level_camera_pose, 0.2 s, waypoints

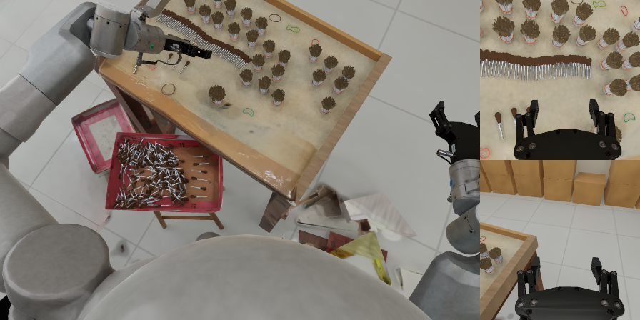R 438 592 297, 26 27 93, 96 -1 -27, 69. L -111 693 529, 52 75 42, 78 -22 -58, 69. Camera 791, 0 95 32, 100 0 0
R610648324526527593596499473069 L472673382552575542578478442069

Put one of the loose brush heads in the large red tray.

L468676383543580541583484446069
